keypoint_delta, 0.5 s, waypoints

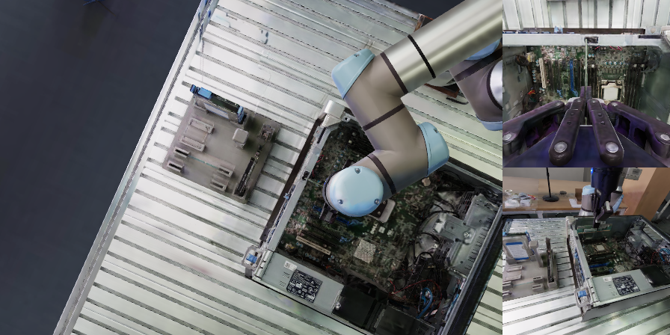R 171 1260 4, 3 100 -1, 42 0 91, 1. Camera 1494, 0 100 4, 100 0 0

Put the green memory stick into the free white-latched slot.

R563559486504501502501501494
